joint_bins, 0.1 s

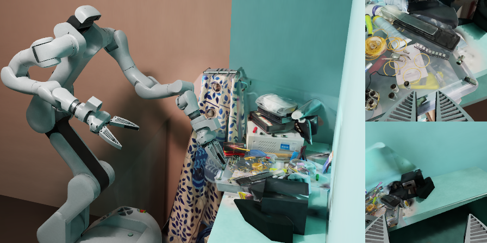R joints -123 15 13 -167 19 -30 11, 344 -265 301, 92 1 -38, -10 -96 -28, 119. L joints 24 7 25 -88 -39 71 27, 653 43 97, 57 -15 -81, -28 -96 -2, 29. Camera 1074 -1599 916, -33 88 -34, 94 35 0

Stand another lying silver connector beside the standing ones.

128 128 128 128 128 128 128 252 120 142 140 129 128 124 107 65
